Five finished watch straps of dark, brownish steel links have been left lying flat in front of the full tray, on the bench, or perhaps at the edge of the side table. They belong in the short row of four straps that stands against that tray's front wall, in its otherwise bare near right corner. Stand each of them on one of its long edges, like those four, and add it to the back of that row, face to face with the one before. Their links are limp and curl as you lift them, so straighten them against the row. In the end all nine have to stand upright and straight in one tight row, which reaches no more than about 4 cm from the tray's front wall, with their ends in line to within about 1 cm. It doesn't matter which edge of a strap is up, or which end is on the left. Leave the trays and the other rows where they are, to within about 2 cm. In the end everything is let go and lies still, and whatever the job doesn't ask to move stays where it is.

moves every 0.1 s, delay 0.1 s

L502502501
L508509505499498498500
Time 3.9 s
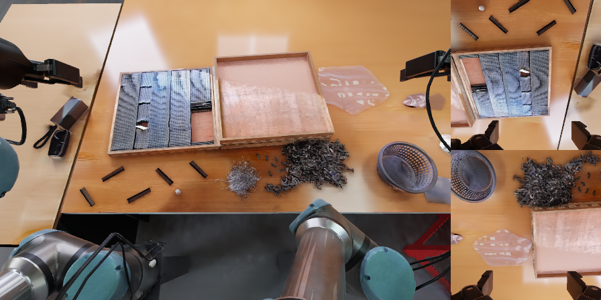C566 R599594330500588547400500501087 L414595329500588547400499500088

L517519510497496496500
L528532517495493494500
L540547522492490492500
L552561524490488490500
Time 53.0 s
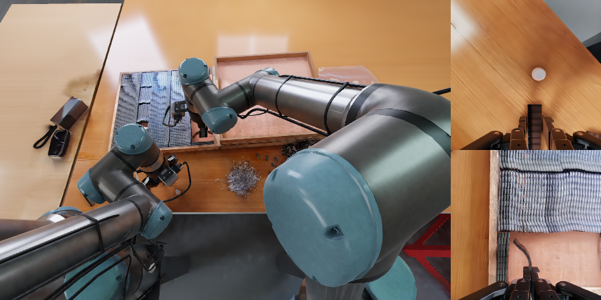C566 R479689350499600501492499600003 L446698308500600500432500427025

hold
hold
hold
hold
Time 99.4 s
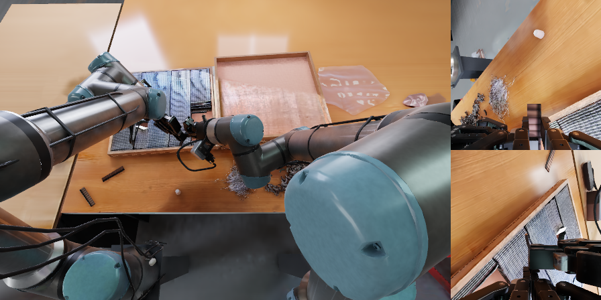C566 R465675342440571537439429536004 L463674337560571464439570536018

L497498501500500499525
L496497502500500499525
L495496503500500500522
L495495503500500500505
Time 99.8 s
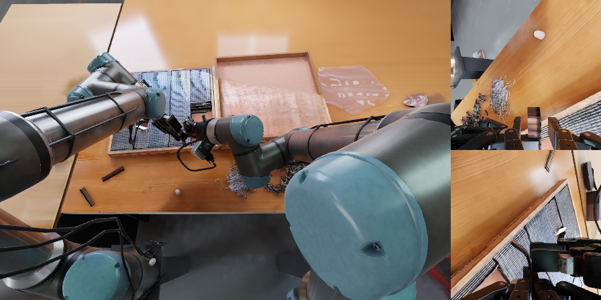C566 R465675342439571537439429536004 L463674336561571463439571536040

L495495503
L495496503
L495496503
L495497503
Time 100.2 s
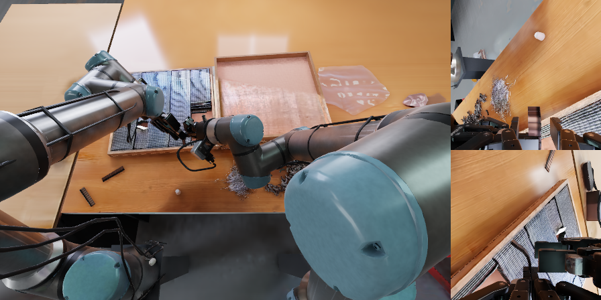C566 R465675342439571537439429536004 L462673337561570463439571536042

L496497503
L496497503
L497498502
L497498502
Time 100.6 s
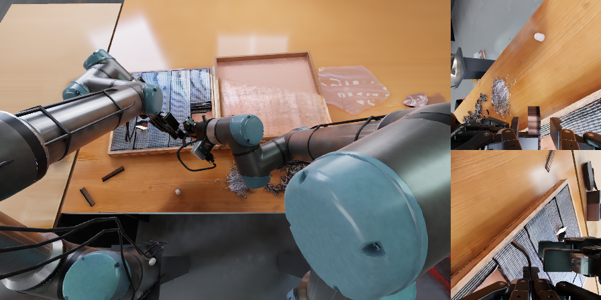C566 R465675342440571537439429536004 L461672337561570463439571536042

L496498502
L496497502
L496497503
L496497503
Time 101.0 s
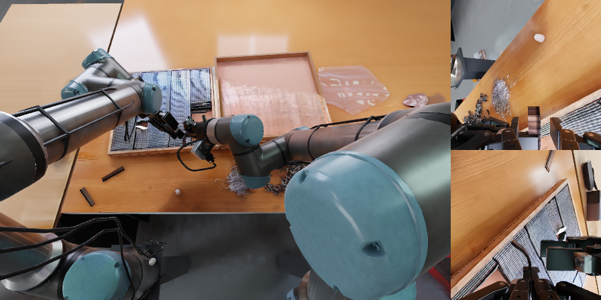C566 R465675342440571537439429536004 L461672337561570463439571536042

L496497503
L496497503
L497498502
L497499502
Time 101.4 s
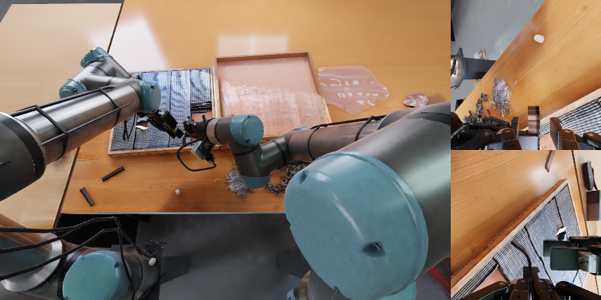C566 R465675342440571537439429536004 L460671337561570463439571536042

L498500502
L498500502
L499500502
L499500502
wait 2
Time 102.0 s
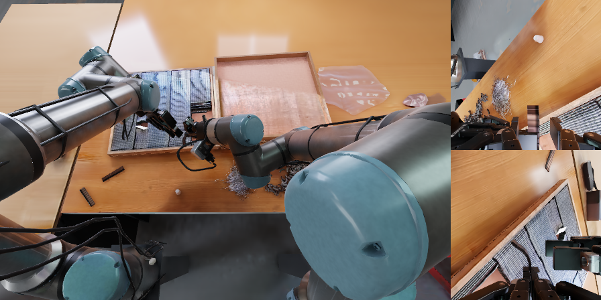C566 R465675342440571537439429536004 L459670338561571463439571536042

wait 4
L495502497502501501500
L482508492506504504500
L462517484513508508500
L438526475520512513500
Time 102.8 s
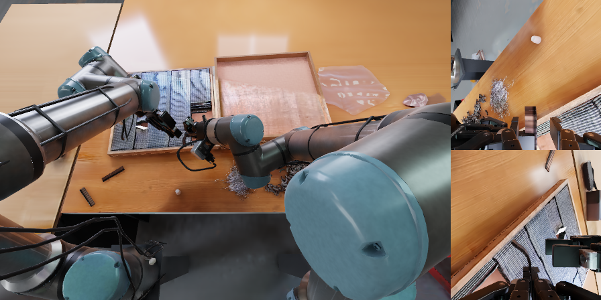C566 R465675342440571537439429536004 L458671337559572464439569538042

L415534467526516519500
L396539460530519524500
L382540456532521529500
L406530465525516524500
